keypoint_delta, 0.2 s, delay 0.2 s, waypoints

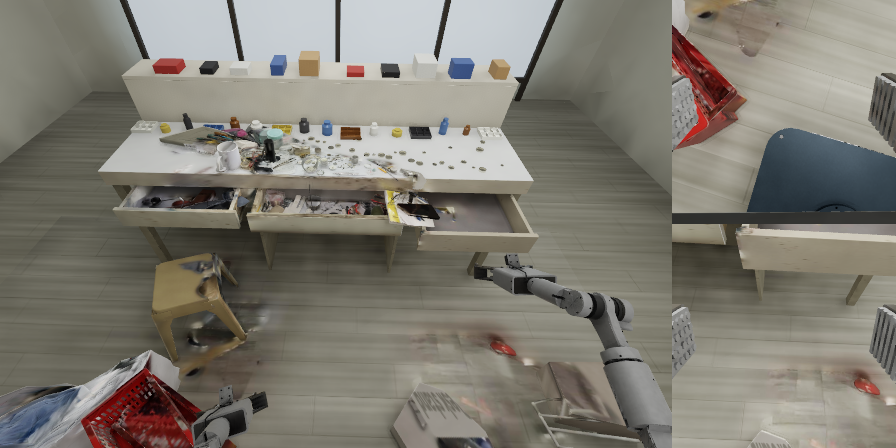R 443 729 537, 1 67 74, 100 -3 1, 81. L -234 862 225, -13 89 44, 96 -1 29, 81. Base. Camera 858, 0 72 69, 100 -1 0

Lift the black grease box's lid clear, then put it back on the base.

R499500500500501500500501499 B506501500
